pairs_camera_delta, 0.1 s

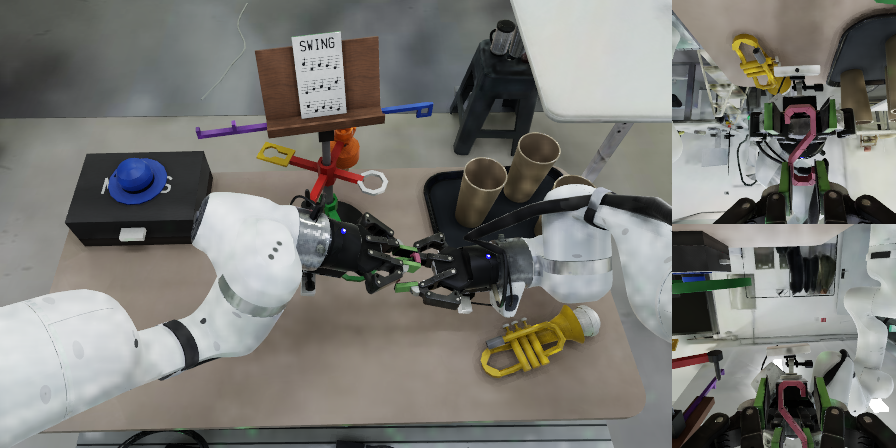R 107 86 857, -99 9 -6, 11 84 -53, 44. L 120 58 814, 87 19 46, -10 -84 54, 23. Camera 982, -1 -54 -84

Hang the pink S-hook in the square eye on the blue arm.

R: position x=+0 y=+0 z=+0 rotation rx=+0.0 ry=+0.3 rz=-0.1 grip=-40 | L: position x=+0 y=+0 z=+0 grip=-23
